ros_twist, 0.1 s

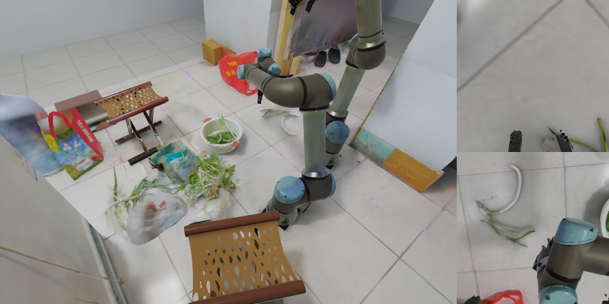R 360 -246 698, 20 -7 -98, 31 95 0, 87. L 514 -246 165, 0 0 -100, 57 -82 0, 26. Camera -152 790 1014, 45 -49 -74, -74 -67 0

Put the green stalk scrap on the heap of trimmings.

right_twist: {linear: {x: 0.000, y: 0.000, z: 0.000}, angular: {x: 0.00, y: 0.00, z: 0.00}}
right_gripper: {position: 0.087}
left_twist: {linear: {x: 0.041, y: -0.239, z: -0.116}, angular: {x: 0.00, y: 0.01, z: 0.41}}
left_gripper: {position: 0.026}
